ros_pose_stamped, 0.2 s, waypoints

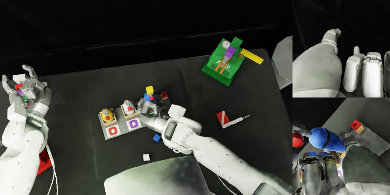R 487 -49 74, 96 -8 -27, -9 -100 0, 39, tips -55 -71 200, -52 -120 200, -27 -76 100, -7 -79 93, 14 -82 85. L 588 363 263, 82 39 41, 54 -77 -34, 54, tips -52 64 198, -50 128 198, -26 77 98, -6 78 94, 16 80 88. Camera 170 25 1028, 32 -6 -94, -18 -98 0
right_pose: {position: {x: 0.4870, y: -0.0494, z: 0.0744}, orientation: {x: 0.796, y: -0.035, z: 0.604, w: 0.025}}
right_gripper: {position: 0.0385}
right_thumb: {thumb_x: -0.0545, thumb_y: -0.0711, thumb_z: 0.2004}
right_index: {index_x: -0.0523, index_y: -0.1203, index_z: 0.2002}
right_middle: {middle_x: -0.0274, middle_y: -0.0760, middle_z: 0.0998}
right_ring: {ring_x: -0.0070, ring_y: -0.0787, ring_z: 0.0926}
right_little: {little_x: 0.0139, little_y: -0.0820, little_z: 0.0845}
left_pose: {position: {x: 0.5877, y: 0.3635, z: 0.2635}, orientation: {x: -0.541, y: -0.018, z: -0.771, w: 0.336}}
left_gripper: {position: 0.0545}
left_thumb: {thumb_x: -0.0520, thumb_y: 0.0635, thumb_z: 0.1980}
left_index: {index_x: -0.0503, index_y: 0.1284, index_z: 0.1985}
left_middle: {middle_x: -0.0258, middle_y: 0.0772, middle_z: 0.0985}
left_ring: {ring_x: -0.0055, ring_y: 0.0783, ring_z: 0.0940}
left_little: {little_x: 0.0159, little_y: 0.0804, little_z: 0.0882}

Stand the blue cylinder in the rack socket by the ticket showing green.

right_pose: {position: {x: 0.4870, y: -0.0493, z: 0.0702}, orientation: {x: 0.796, y: -0.034, z: 0.604, w: 0.026}}
right_gripper: {position: 0.0000}
right_thumb: {thumb_x: -0.0546, thumb_y: -0.0709, thumb_z: 0.2004}
right_index: {index_x: -0.0522, index_y: -0.1201, index_z: 0.2002}
right_little: {little_x: 0.0139, little_y: -0.0819, little_z: 0.0846}
left_pose: {position: {x: 0.5876, y: 0.3633, z: 0.2632}, orientation: {x: -0.541, y: -0.018, z: -0.771, w: 0.335}}
left_gripper: {position: 0.0567}
left_thumb: {thumb_x: -0.0519, thumb_y: 0.0637, thumb_z: 0.1980}
left_index: {index_x: -0.0502, index_y: 0.1280, index_z: 0.1984}
